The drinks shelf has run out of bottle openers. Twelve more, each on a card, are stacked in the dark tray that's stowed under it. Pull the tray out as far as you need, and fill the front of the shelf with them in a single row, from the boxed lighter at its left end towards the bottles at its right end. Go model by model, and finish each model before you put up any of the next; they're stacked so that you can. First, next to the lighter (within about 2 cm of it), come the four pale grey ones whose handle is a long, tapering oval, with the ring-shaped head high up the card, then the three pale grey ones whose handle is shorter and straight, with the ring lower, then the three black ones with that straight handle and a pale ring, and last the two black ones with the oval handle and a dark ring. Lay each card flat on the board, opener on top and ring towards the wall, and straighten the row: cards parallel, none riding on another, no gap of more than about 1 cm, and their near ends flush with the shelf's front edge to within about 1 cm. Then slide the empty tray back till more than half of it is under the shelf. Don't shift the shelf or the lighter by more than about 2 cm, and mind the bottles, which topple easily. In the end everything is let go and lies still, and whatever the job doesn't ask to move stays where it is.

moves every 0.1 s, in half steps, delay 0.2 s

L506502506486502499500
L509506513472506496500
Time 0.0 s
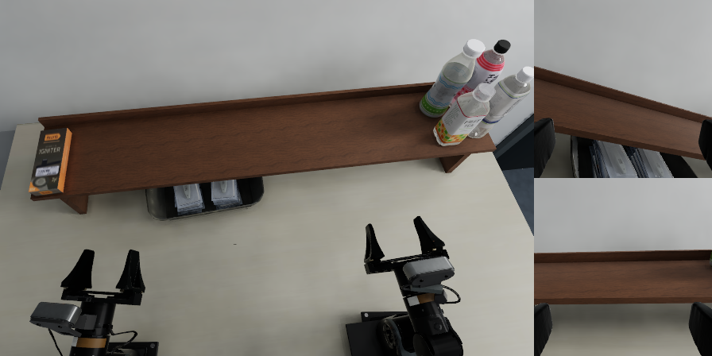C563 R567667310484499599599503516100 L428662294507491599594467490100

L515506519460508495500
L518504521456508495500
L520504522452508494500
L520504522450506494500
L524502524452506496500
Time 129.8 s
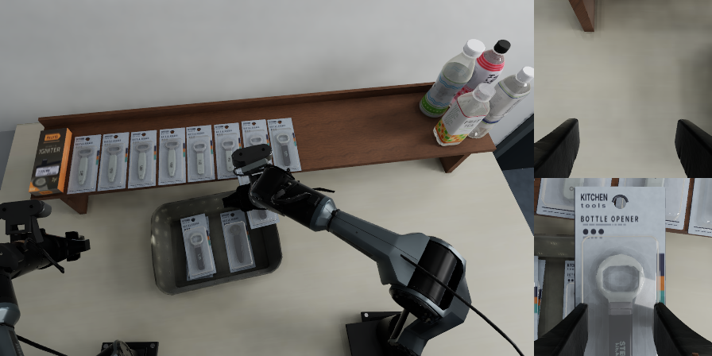C563 R498681333490592537597501524046 L396679303495590543599500512067

R551494562502504504500
R551496562502504502500
R549496562502504502500
R547498564
R547500566502504502500
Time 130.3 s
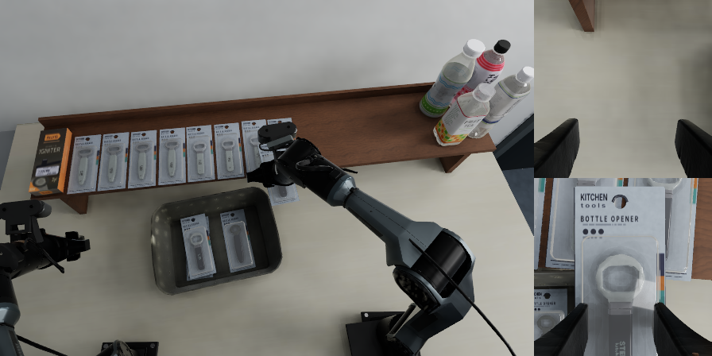C563 R511681347492592538598501519046 L396679303495590543599500512067

R549500566
R549500566502504502500
R545498562502504502490
R538498553
R531498542500502502504
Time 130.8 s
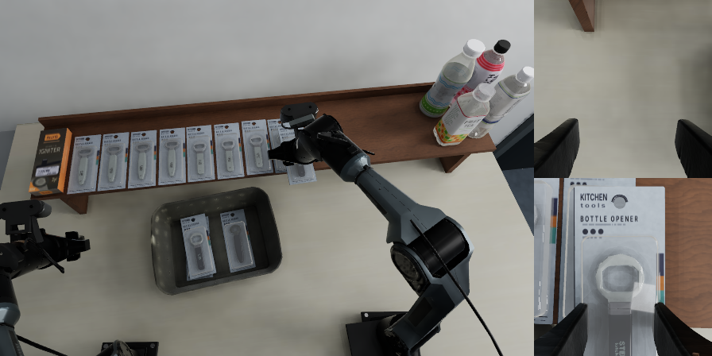C563 R523682361494592538599500515046 L396679303495590543599500512067

R523498534
R518498525500500502490
R509498513
R507498511498500502504
R505498510
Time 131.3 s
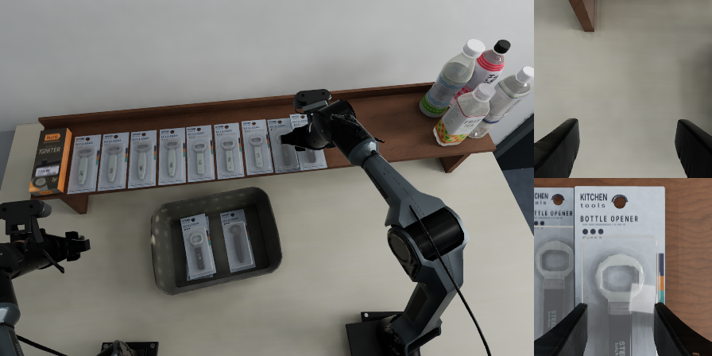C563 R530682369495592539599500512046 L396679303495590543599500512067

R507498511500500502490
R507498509
R505498510500500502504
R505496512
R503496508500500502490
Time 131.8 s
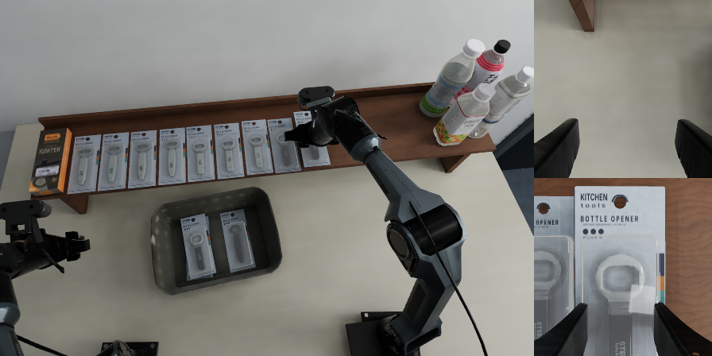C563 R532683372496592539599500512047 L396679303495590543599500512067

R500496502
R496496498
R496496498
R496496498
R496496498
R496496498
R498498498
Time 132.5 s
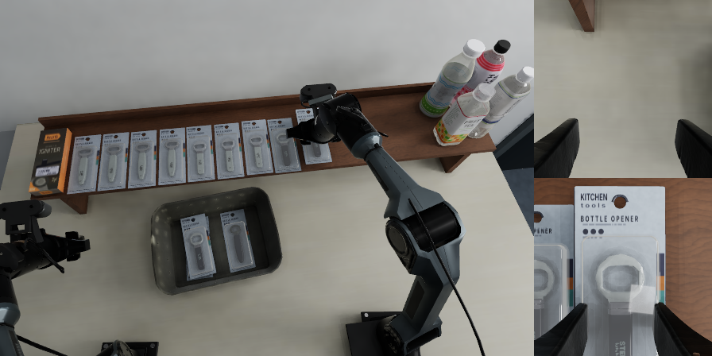C563 R533683373496592539599500511047 L396679303495590543599500512067

hold
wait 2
R500518500
R498538502498500498490
R500546502
R500548502496500498490
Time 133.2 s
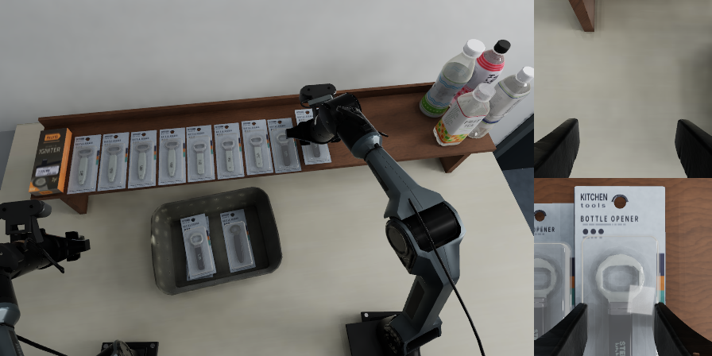C563 R533683373495592538599501512047 L396679303495590543599500512067

R500536502
R500522502
R500512502
R500508502
R502508500
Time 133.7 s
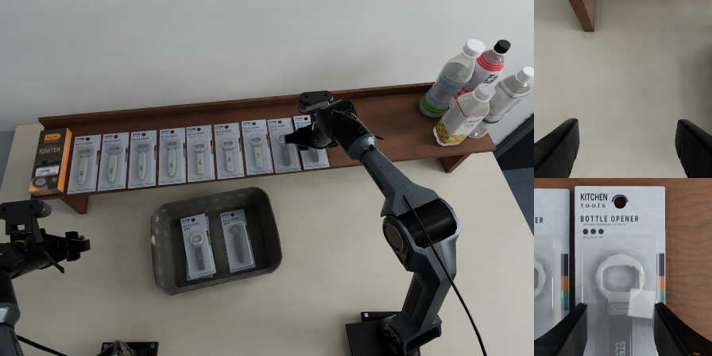C563 R533689373495593536599500512047 L396679303495590543599500512067

R502506500
hold
hold
R500502500500500500514
R500502500500500500512
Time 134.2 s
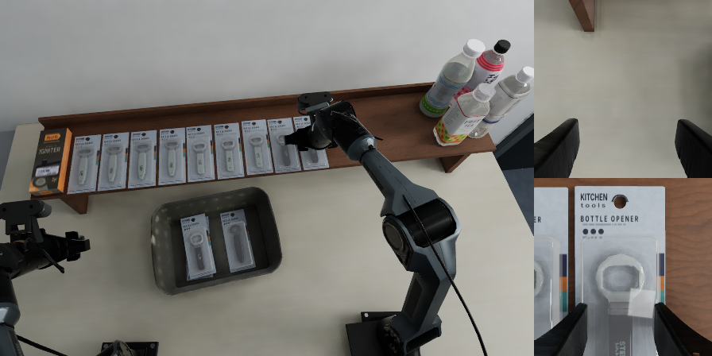C563 R533690373496593537599500512047 L396679303495590543599500512067

R498466496502500502507
R495430492506500502500
R474428472506498502509
R451432454506496504509
R440450445504496504505
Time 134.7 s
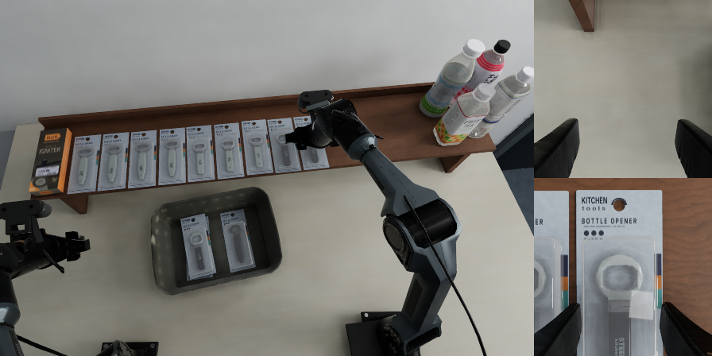C563 R533687373496593537599500512059 L396679303495590543599500512067

R435470437502496502500
R439484433500496502500
R439492431
R454492448
R454492450500498502500
